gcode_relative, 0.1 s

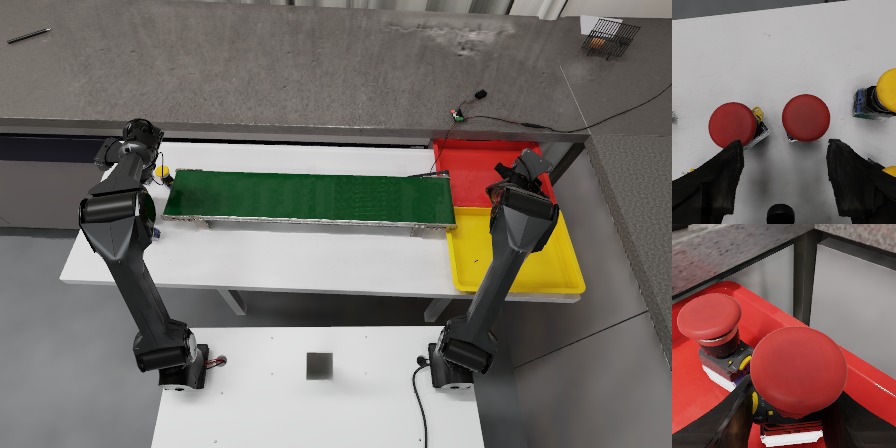R 484 -582 46, 59 -67 -46, -75 -66 0, 37. L 419 472 115, 6 52 -85, 99 -14 -2, 48. Camera -153 -37 896, 50 0 -87, -1 -100 0

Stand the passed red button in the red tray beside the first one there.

T1 G91 G1 X0.4 Y-0.1 Z-1.9 A-0.2 B0.1 C0.1 S12.3
T2 G91 G1 X0.2 Y0.4 Z-1.9
